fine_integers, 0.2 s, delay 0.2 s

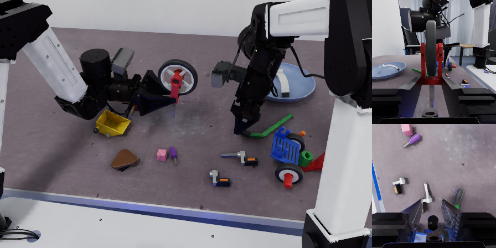R 287 -147 76, -12 22 -97, 98 -13 -15, 33. L 321 10 119, -3 -100 2, -100 3 -2, 34. Camera -250 -122 550, 74 13 -66, 17 -99 -1
28717,-14739,7647,-21945,-18844,-730,3269,32114,995,11947,11661,-12245,12053,3444

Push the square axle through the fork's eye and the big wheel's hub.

26056,-16463,6326,-22040,-22182,206,3304,32107,997,11938,11663,-12251,12052,2028
